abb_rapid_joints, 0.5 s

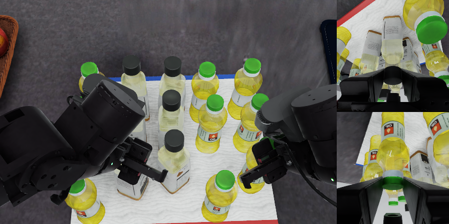R joints 31 66 58 -44 2 1, 271 -149 195, 52 30 -80, -50 87 0, 27. L joints -47 81 72 -50 -11 -17, 262 67 198, 46 -24 -86, 47 88 0, 30. Camera -2 2 760, 51 0 -86, 1 -100 0
T_ROB_R: MoveAbsJ [30.7,66.0,58.5,-44.4,2.4,1.3], vmax, fine, tool0;
T_ROB_R: g_MoveTo 27.4;
T_ROB_L: MoveAbsJ [-46.8,81.5,72.2,-50.1,-11.4,-17.4], vmax, fine, tool0;
T_ROB_L: g_MoveTo 29.9;

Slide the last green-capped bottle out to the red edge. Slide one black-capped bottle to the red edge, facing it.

T_ROB_R: MoveAbsJ [39.6,57.0,53.8,-49.2,8.3,9.0], vmax, fine, tool0;
T_ROB_R: g_MoveTo 15.9;
T_ROB_L: MoveAbsJ [-45.6,73.9,66.4,-48.9,1.3,4.3], vmax, fine, tool0;
T_ROB_L: g_MoveTo 15.6;
